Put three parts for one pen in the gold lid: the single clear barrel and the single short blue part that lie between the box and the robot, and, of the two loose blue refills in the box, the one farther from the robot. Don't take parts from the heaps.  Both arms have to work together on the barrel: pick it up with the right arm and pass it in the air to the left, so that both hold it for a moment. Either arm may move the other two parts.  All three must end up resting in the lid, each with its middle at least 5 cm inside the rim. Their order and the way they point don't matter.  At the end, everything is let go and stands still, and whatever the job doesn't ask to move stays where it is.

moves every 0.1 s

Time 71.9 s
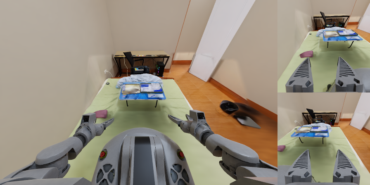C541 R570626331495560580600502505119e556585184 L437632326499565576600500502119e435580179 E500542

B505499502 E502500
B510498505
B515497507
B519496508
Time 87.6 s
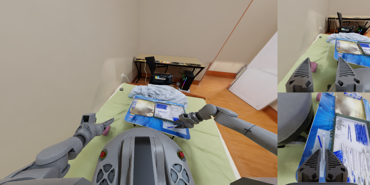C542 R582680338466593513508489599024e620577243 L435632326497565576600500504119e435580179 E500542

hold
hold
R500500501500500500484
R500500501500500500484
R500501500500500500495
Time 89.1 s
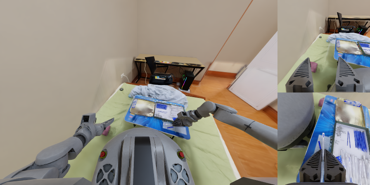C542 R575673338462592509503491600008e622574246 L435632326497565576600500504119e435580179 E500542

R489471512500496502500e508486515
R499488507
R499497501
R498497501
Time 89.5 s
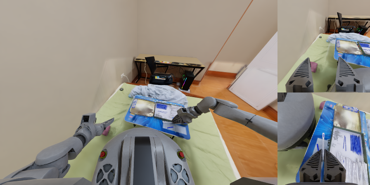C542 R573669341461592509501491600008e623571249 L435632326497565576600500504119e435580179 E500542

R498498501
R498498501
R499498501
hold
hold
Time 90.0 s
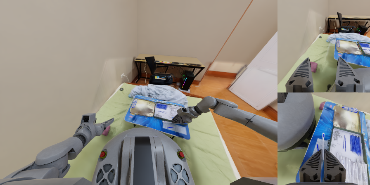C542 R573668341460591508501491600008e623571250 L435632326497565576600500504119e435580179 E500542

hold
R498499501e500500502
R491498503e499502506
R483497505498499501500e497503512
R475493510498497502500e495505520
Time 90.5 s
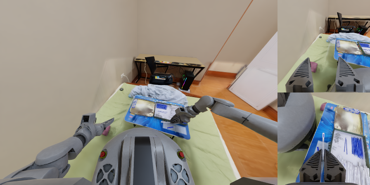C542 R568668341459591506499494600008e622572253 L435632326497565576600500504119e435580179 E500542

R469485518499496502500e494504526
R465481520499496502500e493502531
R462476522499495502500e492499535
R463473522499493501500e492495539
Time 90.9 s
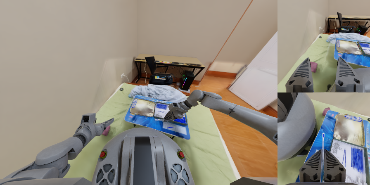C542 R554663344457590498492498600008e619572264 L435632326497565576600500504119e435580179 E500542

R465470522500492499500e492491541
R470467522500493498500e492487540
R475467519500493497500e492484538
R482469517501493496500e493481534
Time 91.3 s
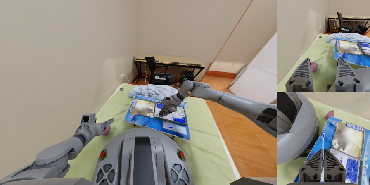C542 R543653348461591491481502598008e616567278 L435632326497565576600500504119e435580179 E500542

R487472514501494495500e494481530
R492476511500496495500e495482525
R495481509500497496500e496485518
R497487507501498498500e498490511
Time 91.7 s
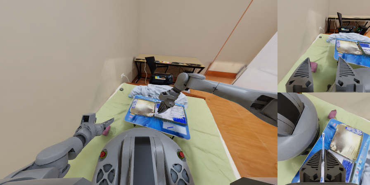C542 R540645351467594488475503597008e614561287 L435632326497565576600500504119e435580179 E500542

R499494504e500496504
hold
hold
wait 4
L509502506501503499500e496503504
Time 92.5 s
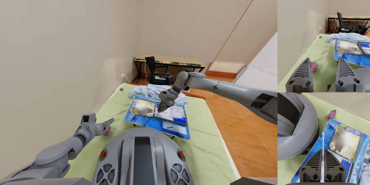C542 R540644351467594489475503597008e614561288 L435632326498565576600500503119e434581180 E500542

L533504519503511496500e487509513
L564505533507522493500e475516526
L585505538509530491500e466520538
L592506532509535491500e459520548
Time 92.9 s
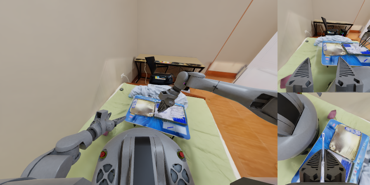C542 R540644351467594489475503597008e614561288 L462635338530557577595490470119e424586190 E500542

L586507520508537493500e457516554
L569509507507536496500e459510555
L548510499505531499500e464504550
L529510495503524501500e472500541
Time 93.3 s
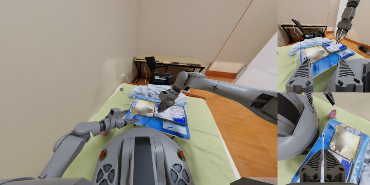C542 R540644351467594489475503597008e614561288 L488640339565549558571489430119e410589208 E500542

L514506497502515501500e482498527
L505502500501506500500e492499512
hold
L502499499
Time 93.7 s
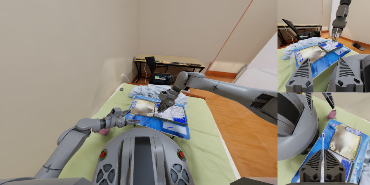C542 R540644351467594489475503597008e614561288 L490641339569549553564490424119e406589214 E500542

L502499499
L502499499
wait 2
L506500501500502500500e500502505
L519499504500505500500e501506518
L533500509500508501500e502511534
L543501513499511502500e503513550
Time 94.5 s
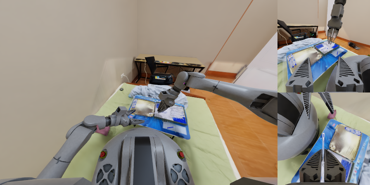C542 R540644351467594489475503597008e614561288 L502640339575548545556489418119e406592223 E500542

L548500515500513504500e504511564
L547500517501514508500e505506572
L540502516501515511500e506499575
L529504518502514512500e506492573
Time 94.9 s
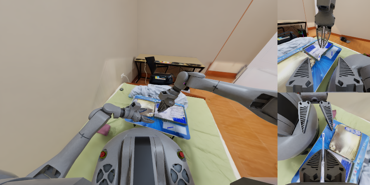C542 R540644351467594489475503597008e614561288 L523642341578556527537492408119e408594249 E500542

L517506520503511513500e505486566
L506507520503508514500e504483556
L498505518502506512500e504484544
L495502515502503508500e502489526
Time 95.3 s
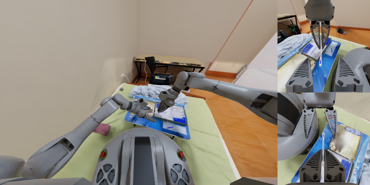C542 R540644351467594489475503597008e614561288 L527645345571568518526499403119e409589269 E500542

L495501511501500504500e500495511
L496502505
L496502503
L497502502
L497502502
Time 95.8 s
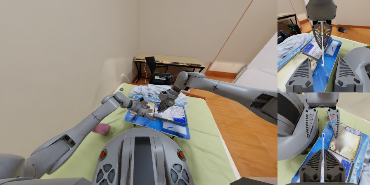C542 R540644351467594489475503597008e614561288 L526645347570569518526500403119e410588271 E500542

L497502502
L498502502
L499501501
hold
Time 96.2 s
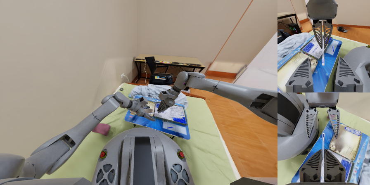C542 R540644351467594489475503597008e614561288 L526645347570569519526500404119e410588271 E500542

hold
hold
L500500501500500500460
L500500502500500500460
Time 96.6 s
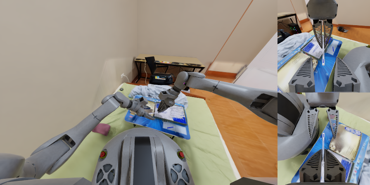C542 R540644351467594489475503597008e614561288 L526645348569569519526500404088e410588271 E500542

L500500502500500500460
L500501501500500500460
L500501500500500500460
L500500500500500500464
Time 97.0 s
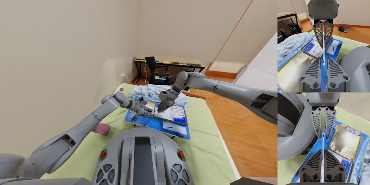C542 R540644351467594489475503597008e614561288 L525645348569569519527500404019e410588272 E500542

L501500500500500500480
L501500500500500500495
hold
hold
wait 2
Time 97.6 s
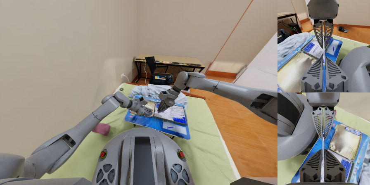C542 R540645351467594489475503597008e614561288 L525645348569570519527500404008e410588272 E500542

R500501500500500500540
R500501500500500500540
R500501500500500500532
R500500500500500500513
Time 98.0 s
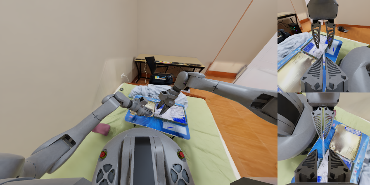C542 R540645351467594489475503597051e614561288 L526645348569569519527500404008e410588272 E500542

R500500500500500500506
hold
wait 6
L497504508500498499500e501502498
L490512529501491499500e504505496
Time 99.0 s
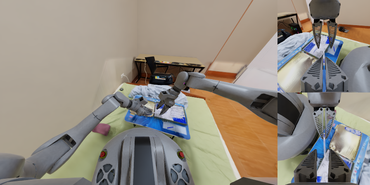C542 R540645351467594489475503597054e614561288 L524646351569569522530500405008e411588271 E500542

L480523554502483498500e509509494
L470535567501477497500e514513492
L460547566500474498500e517515490
L453555556498474499500e519515490
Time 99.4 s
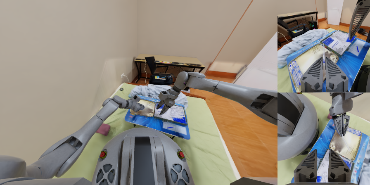C542 R540645351467594489475503597054e614561288 L508661378558568545560502420008e415593269 E500542

L453556540497476499500e517513490
L460549525497480500500e514511490
L476534510498488499500e509507493
L493514502499496499500e504503496
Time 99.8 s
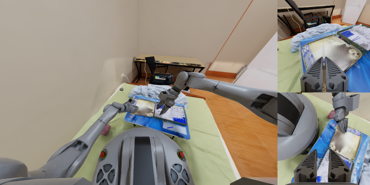C542 R540645351467594489475503597054e614561288 L493678387546570555577501436008e420596266 E500542

L500503500
hold
hold
hold
hold
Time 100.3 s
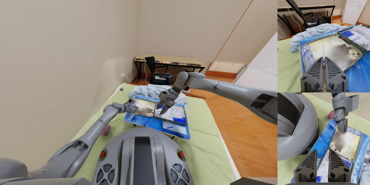C542 R540645351467594489475503597054e614561288 L494678387546569555577500436008e421596266 E500542

L499501500500500499526
L500501500500500500526
L501500499500500500516
hold
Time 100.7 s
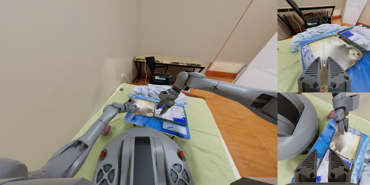C542 R540645351467594489475503597054e614561288 L494678388546569556577500436032e420596266 E500542

L500502499
L500502499
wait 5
L497494499500499499500e497500497
L491479497500497499500e489499491
L486467494501496499500e483497486
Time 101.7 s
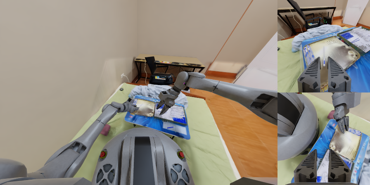C542 R540645351467594489475503597054e614561288 L492672387545569557578500438032e419596264 E500542

L488472492e485497488
L493488494e492498493
L496498498
L498499500
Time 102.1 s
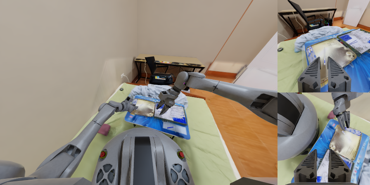C542 R540645351467594489475503597054e614561288 L490668385545568558579500439032e416596261 E500542

L498499501
L498499501
L498499501
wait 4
L493493500e494497500
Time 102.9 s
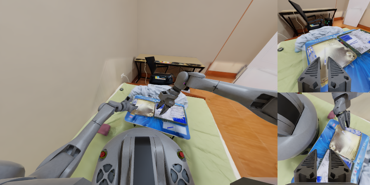C542 R540645351467594489475503597054e614561288 L489667385545568558579500439032e414595261 E500542

L477475499500499499500e478488497
L463455494e461477495
L460446487500501502500e454468494
L469452479500504504500e458466495
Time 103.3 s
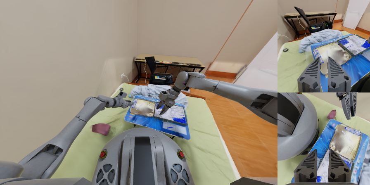C542 R540645351467594489475503597054e614561288 L478648381547567557579498438032e402587259 E500542

L481470481499504504500e472475496
L491490490499502503500e488488499
L496499497
hold
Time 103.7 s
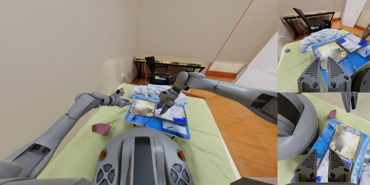C542 R540645351467594489475503597054e614561287 L475643377546569556577500436032e396581258 E500542

hold
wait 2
R509513496500501497500e502501497
R533543485501502489500e507503487
R559570470503503480500e513503476
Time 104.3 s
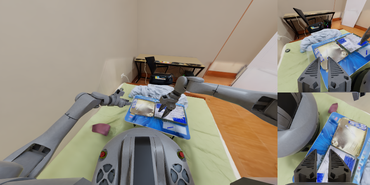C542 R549656347477597491477503597054e616561284 L475643377546569556577500436032e395581258 E500542

R571575458504503477500e516502470
R565559459504502481500e515500471
R544535471503500488500e510499479
R519513488502500495500e504499491
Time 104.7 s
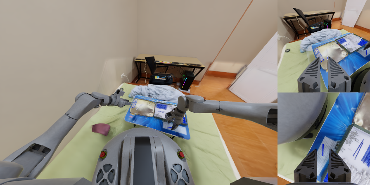C542 R571677334499600497479503598054e621561275 L475643377546569556577500436032e395581258 E500542

R504503498
hold
hold
hold
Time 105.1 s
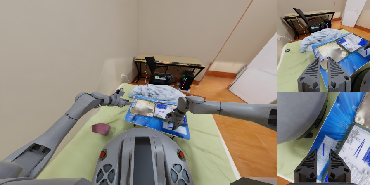C542 R571677334500600497479503598054e621561274 L475643377546569556577500436032e395581258 E500542

R500501501500501500467
R500502501499502500467
R500502501499502500484
R500502500
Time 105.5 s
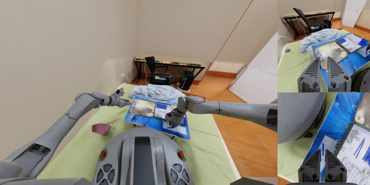C542 R571678335500600497481503598019e621562275 L475643377546569556577500436032e395581258 E500542

R500503500
R500504499
R499505499
R499505498
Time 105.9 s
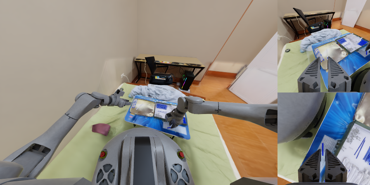C542 R572679335501600497481503598020e620562275 L475643377546569556577500436032e395581258 E500542

R498505498
R498505498
R498506498e500497504
R499506497e500497504
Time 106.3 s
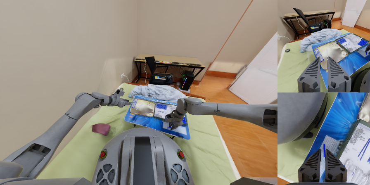C542 R572682333501600496482504598020e620562275 L475643377546569556577500436032e395581258 E500542

R499501505
R498503502
R498503499
R498502498
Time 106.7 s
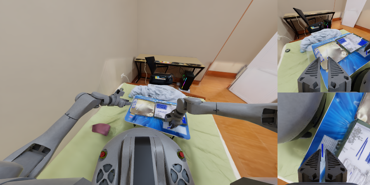C542 R572682335501600497481503598020e620562276 L475643377546569556577500436032e395581258 E500542

R499502497
R499502497
R499502497
R499502497
R499501498
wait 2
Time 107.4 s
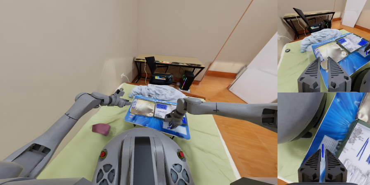C542 R571682335500600497481503598020e620562276 L475643377546569556577500436032e395581258 E500542

R500501499500500500487
R500501499500500500487
hold
R500500500500500500506
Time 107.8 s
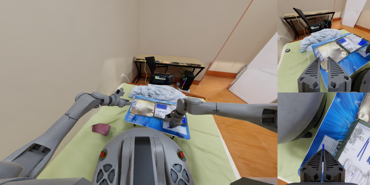C542 R571682335500600497482503598003e620562276 L475643377546569556577500436032e395581258 E500542

R500500500500500500505
hold
hold
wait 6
R495495507e497500506
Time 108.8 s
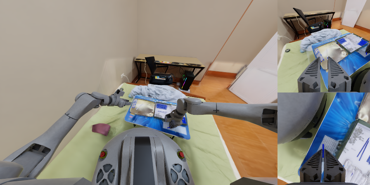C542 R571682335500600497481503598005e619562278 L475643377546569556577500436032e395581258 E500542

R482481523501504499500e489500521
R467463543503508499500e480498538
R455448552505510499500e472493549
R451441550505510499500e468488551
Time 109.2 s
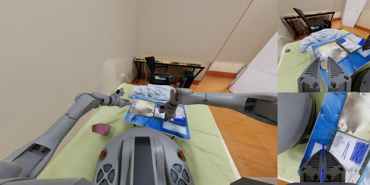C542 R557668347501600498492502600005e612561289 L475643377546569556577500436032e395581258 E500542

R455444539503509499500e469485545
R469460525502506500500e478488530
R486481514502503500500e490493513
R497494506
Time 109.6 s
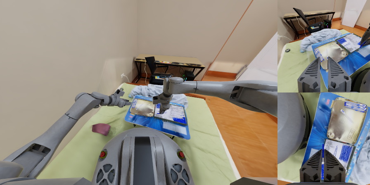C542 R547655354501600500499500600005e604557300 L475643377546569556577500436032e395581258 E500542

R501498504
R501499503
R501499503
R501499503
R501500502
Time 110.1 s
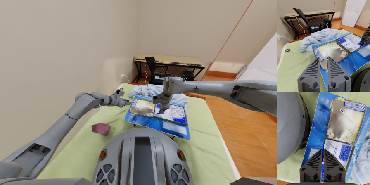C542 R547655355502600501499499600005e604557300 L475643377546569556577500436032e395581258 E500542

hold
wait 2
R499501502e499501501
R497504507e494502504
R493509514500501500500e488505507
